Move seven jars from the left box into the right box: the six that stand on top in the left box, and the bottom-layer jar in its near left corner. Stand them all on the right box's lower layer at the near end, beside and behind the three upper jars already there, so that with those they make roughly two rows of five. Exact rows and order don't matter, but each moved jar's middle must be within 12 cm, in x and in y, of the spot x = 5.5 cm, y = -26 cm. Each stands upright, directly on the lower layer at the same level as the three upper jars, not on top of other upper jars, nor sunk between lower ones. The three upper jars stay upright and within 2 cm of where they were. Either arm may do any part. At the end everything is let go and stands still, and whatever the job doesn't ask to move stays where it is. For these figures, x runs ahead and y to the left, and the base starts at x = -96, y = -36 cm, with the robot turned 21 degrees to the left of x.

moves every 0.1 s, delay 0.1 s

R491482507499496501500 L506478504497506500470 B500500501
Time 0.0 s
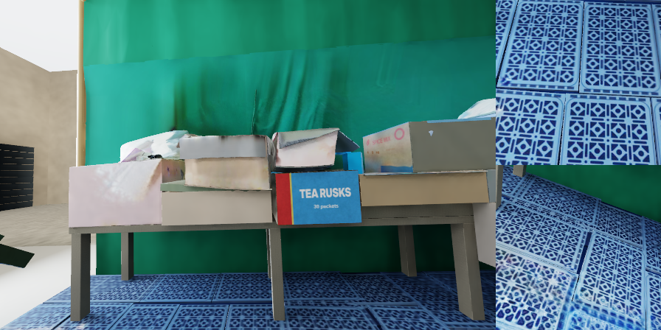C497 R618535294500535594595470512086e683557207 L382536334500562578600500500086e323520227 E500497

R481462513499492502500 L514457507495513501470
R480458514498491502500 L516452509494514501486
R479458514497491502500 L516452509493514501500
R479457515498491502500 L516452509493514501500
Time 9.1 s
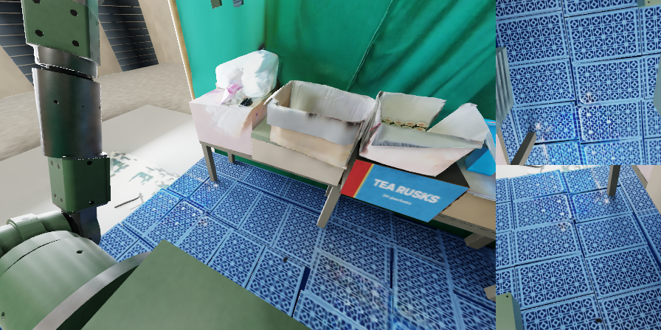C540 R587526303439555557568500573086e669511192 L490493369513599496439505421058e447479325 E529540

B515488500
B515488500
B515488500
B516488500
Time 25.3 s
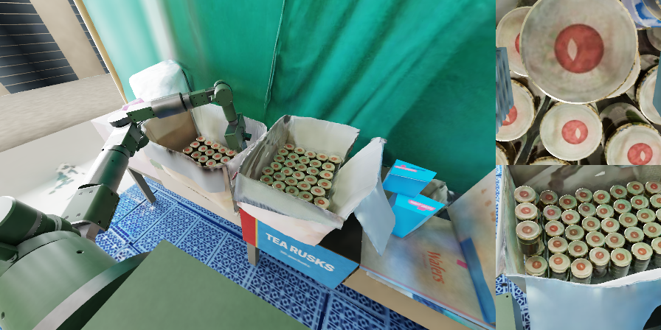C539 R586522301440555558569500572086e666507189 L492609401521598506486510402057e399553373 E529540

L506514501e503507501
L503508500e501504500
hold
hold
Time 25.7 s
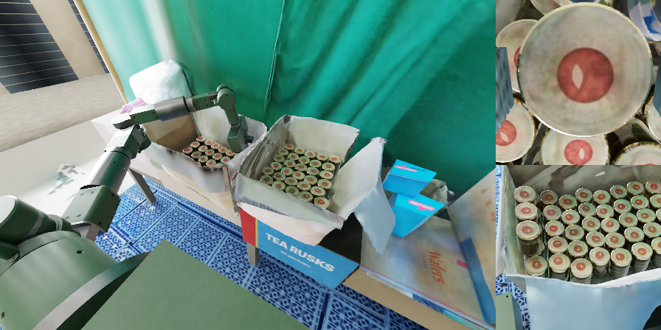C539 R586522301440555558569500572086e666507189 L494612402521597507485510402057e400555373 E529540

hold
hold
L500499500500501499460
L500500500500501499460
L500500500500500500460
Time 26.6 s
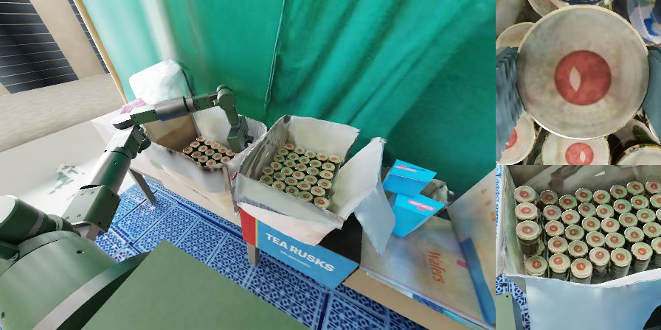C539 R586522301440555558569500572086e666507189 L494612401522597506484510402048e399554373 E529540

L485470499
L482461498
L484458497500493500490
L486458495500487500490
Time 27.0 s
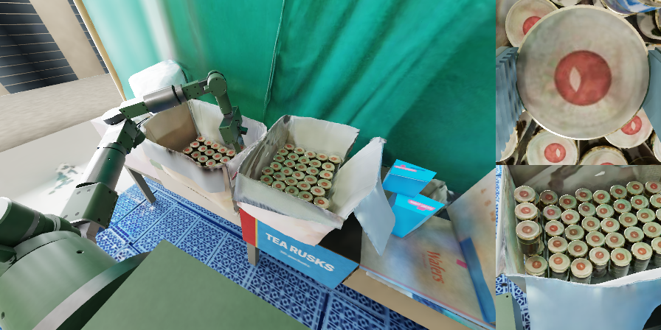C539 R586522301440555558569500572086e666507189 L488601400521598506485509402048e396550372 E529540

L492459492501484500490
L498459490502482500490
L502460488502482500490
L505460487501482500490
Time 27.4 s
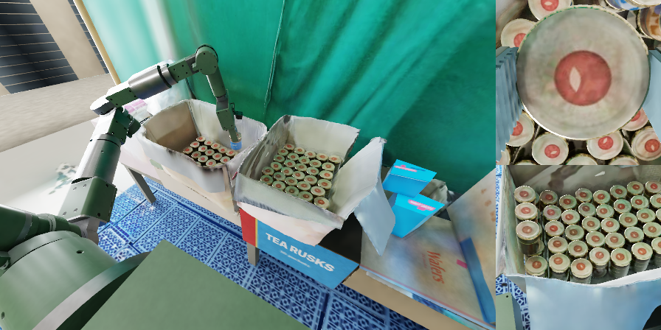C539 R586522301440555558569500572086e666507189 L484584397519598512510510401048e394541371 E529540

L506461486501482500490
L506461486501482500490
L507463483501483500490
L509465479501483501490
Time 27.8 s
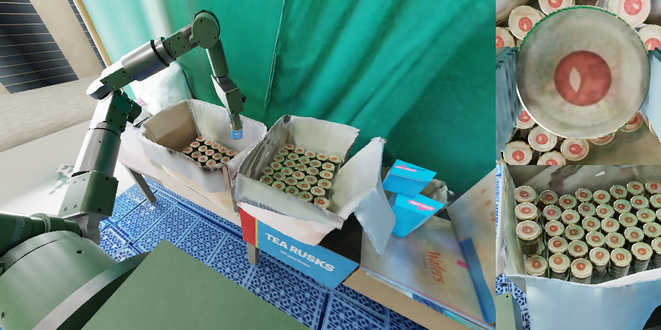C539 R586522301440555558569500572086e666507189 L486567391515597517538511408048e400529369 E529540

L511469475501482501490
L513473471501482500490
L514475469501482500490
L514476469501482501490
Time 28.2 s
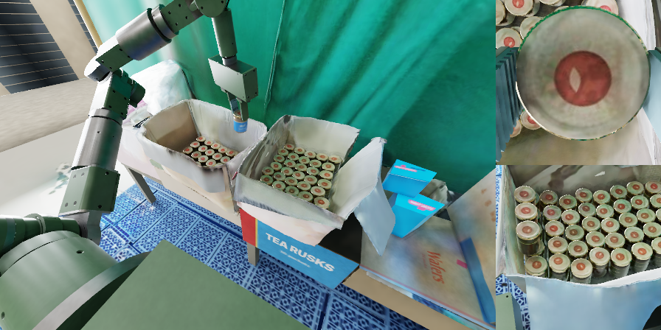C539 R586522301440555558569500572086e666507189 L492553379508597522565512425048e411515365 E529540

L514477469501483501490
L515477469501483501490
L514476469501482501490
L514476468501482501490
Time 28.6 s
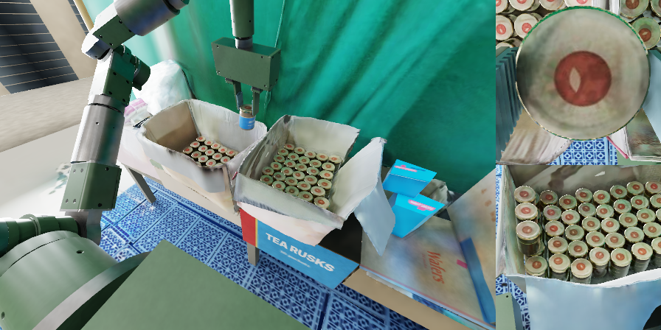C539 R586522301440555558569500572086e666507189 L497544367501597524581513443048e421504360 E529540

L514477468500482501490
L514477469500482501490
L508486482501491501490e512479479
L502496495e500490491
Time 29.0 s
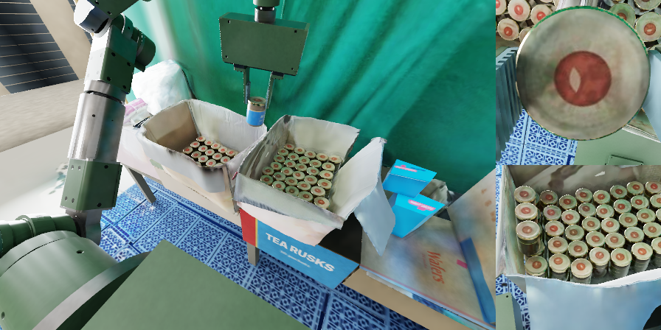C539 R586522301440555558569500572086e666507189 L504534353493597523594514470048e433492349 E529540

hold
hold
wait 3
L502506500500498500490e501500500
L508522499500494500490e504499498
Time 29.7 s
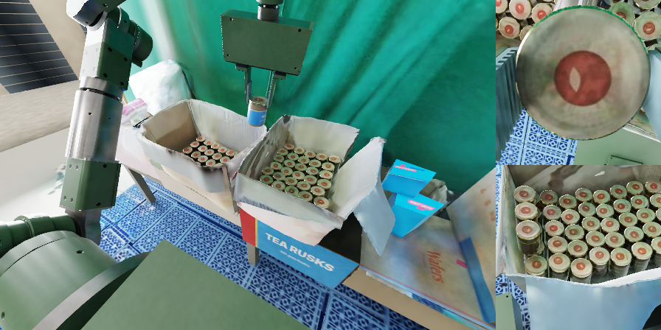C539 R586522301440555558569500572086e666507189 L504534352492597524595515471048e433490347 E529540

L514542498500488500490e508498497
L514559497501483500490e511498495
L509571497500480501490e513498495
L501575497499478501490e514499495
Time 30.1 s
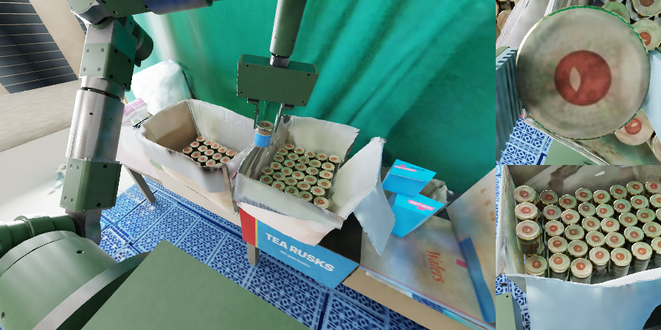C539 R586522301440555558569500572086e666507189 L509555352487597522599515492048e437489346 E529540

L494573497499478501490e513499495
L488565496499480502490e513499495
L487549497500483502490e510499496
L490528499500490501490e505500498
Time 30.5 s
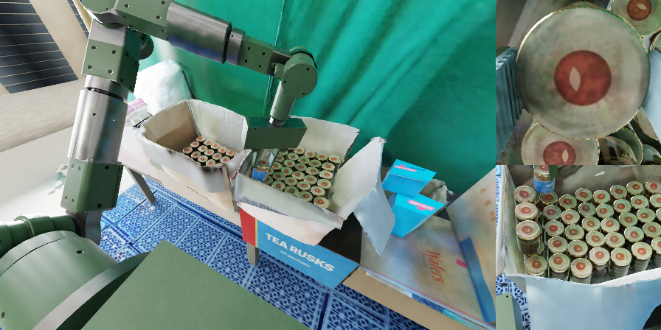C539 R586522301440555558569500572086e666507189 L506585350480597515596516524048e442489344 E529540

L496510500500497500490e501499499
hold
hold
hold
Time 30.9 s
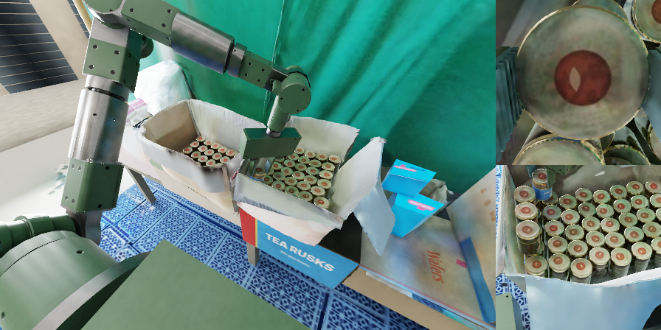C539 R586522301440555558569500572086e666507189 L504589350478597514594517530048e443489343 E529540

hold
L497504498e499500501
L492511495e497501502
L491512494e497501502
L495506497e498500501
L499501500
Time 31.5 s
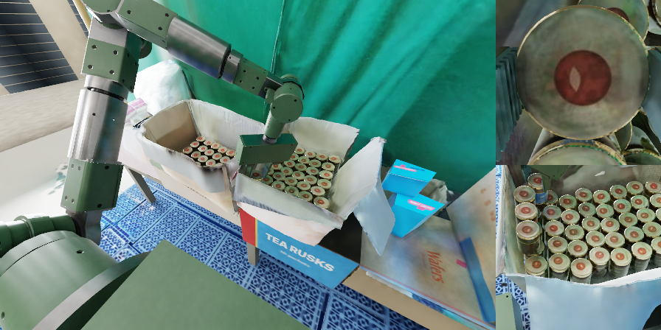C539 R586522301440555558569500572086e666507189 L502593348478597514594517529048e443489344 E529540

hold
hold
hold
L500499500500500500514
L500499500500500500510
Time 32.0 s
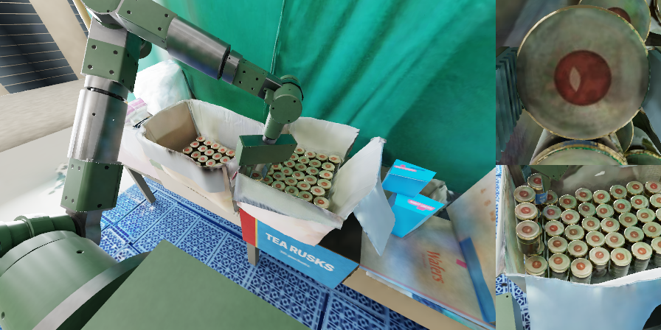C539 R586522301440555558569500572086e666507189 L502593348478597514594517529048e442489344 E529540

L503489498
L506479496
L510470497502505500500
L513463498503511500500
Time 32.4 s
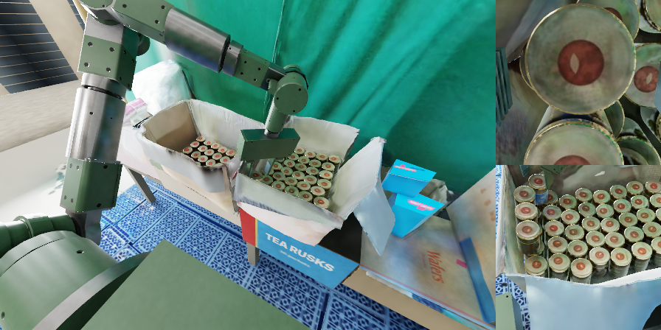C539 R586522301440555558569500572086e666507189 L504587348479597515594516529058e442487342 E529540

L512461509505515500500
L509462520506516500500
L495467526506517500500
L482472530506517500500
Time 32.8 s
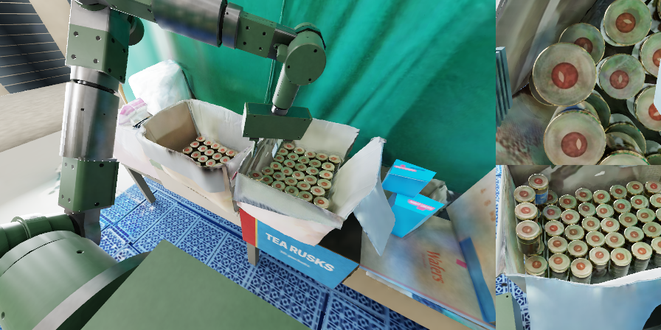C539 R586522301440555558569500572086e666507189 L508571353483595526599516507058e439483339 E529540

L478473532505517499500
L477473532505517498500
L476473531505517497500
L477474531505517497500
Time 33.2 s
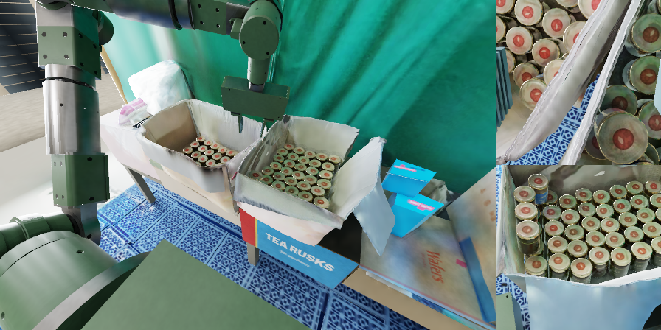C539 R586522301440555558569500572086e666507189 L499561365491593536598515484058e424482341 E529540

L477474532505517497500
L476474531505516497500
L476474531505516496500
L477474531505517496500
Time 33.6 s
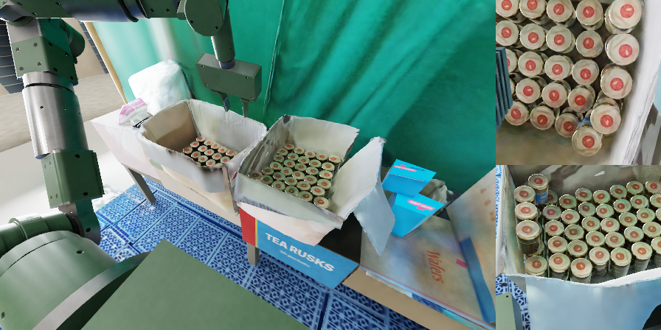C539 R586522301440555558569500572086e666507189 L489550378505590544590515460058e402487345 E529540

L477474531504517496500
L477475530503516496500
L487486517502508497500
L496497504
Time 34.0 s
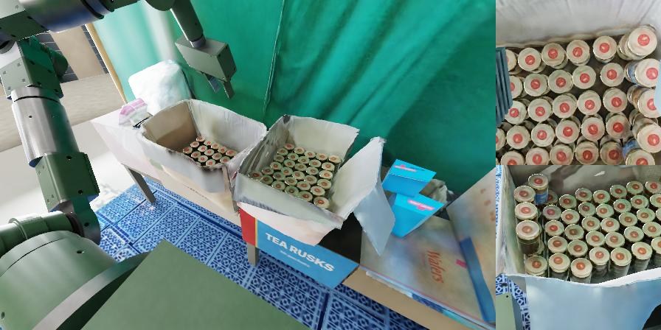C539 R586522301440555558569500572086e666507189 L478538392523586546577514437058e383497347 E529540

hold
hold
hold
L502505501499502500500e499503502
L507521505499507499500e496513508
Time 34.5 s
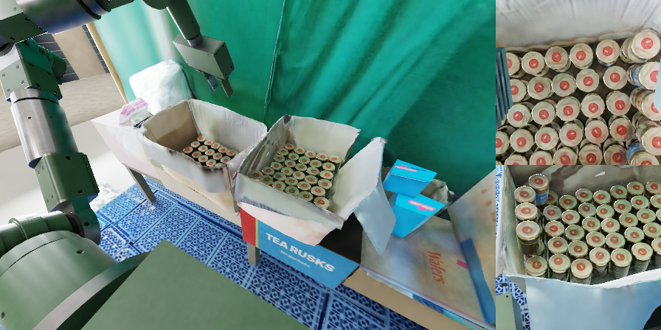C539 R586522301440555558569500572086e666507189 L478538393523585547576514437058e381498347 E529540

L512541508499514499500e490526515
L514559508498520498500e486538519
L516571504498523496500e481547519
L514577497499524494500e477553516
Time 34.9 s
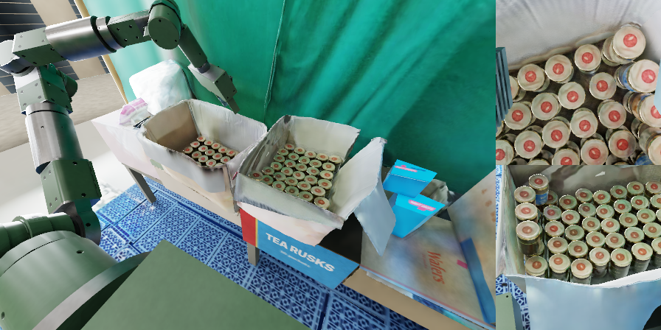C539 R586522301440555558569500572086e666507189 L484557395537585538558510419058e376511353 E529540

L512578489500525492500e474556510
L508574481500524491500e473555504
L505565474501521490500e472551498
L502554471502518490500e473544493
